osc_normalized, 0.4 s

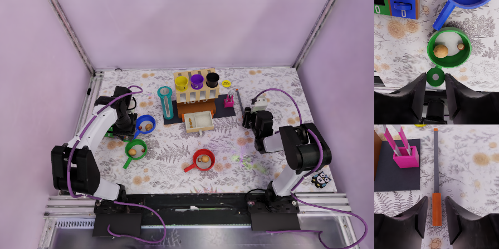R 399 -253 63, 93 10 -35, 9 -100 -3, 29. L 251 285 130, 19 7 -98, -4 -100 -8, 29. Camera -180 15 967, 50 2 -86, 0 -100 -2

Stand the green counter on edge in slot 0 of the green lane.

[0.000, 0.000, 0.000, 0.000, 0.000, 0.000, 0.32, 0.097, 0.279, -0.048, 0.015, 0.195, -0.033, 1.00]
